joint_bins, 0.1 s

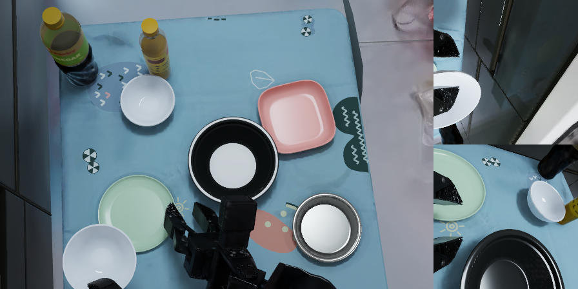R joints -2 -19 56 -102 -60 7 -46, 341 65 46, 65 31 -69, 1 -91 -41, 12. L joints 34 8 -44 -107 18 -64 75, 205 200 161, 62 61 -50, 73 -20 65, 5. Camera 163 23 1158, 25 -2 -97, -9 -100 0

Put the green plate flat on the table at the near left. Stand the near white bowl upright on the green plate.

133 120 125 115 125 128 123 41 128 128 128 128 128 128 128 0
